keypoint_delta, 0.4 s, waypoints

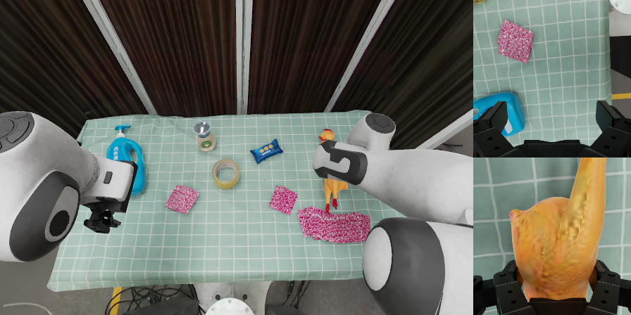R 335 849 332, 0 100 -1, -100 0 7, 58. L -280 573 154, -1 100 1, -9 1 -100, 85. Camera 890, -2 90 43, 100 2 0

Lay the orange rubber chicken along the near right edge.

R511450462460500513540500489
